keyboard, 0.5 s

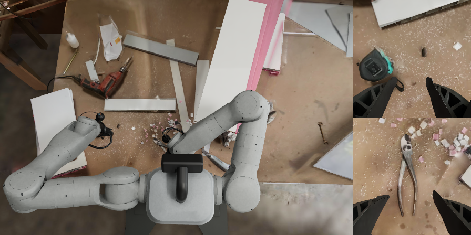R -18 1206 223, -16 98 14, 64 0 76, 68. L -365 1202 326, 3 96 27, 95 6 -32, 48. Camera 1306, 0 95 31, 100 0 0

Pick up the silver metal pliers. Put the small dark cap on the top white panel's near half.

R> x1 L> d24 f18 w21 i3 q7 l2
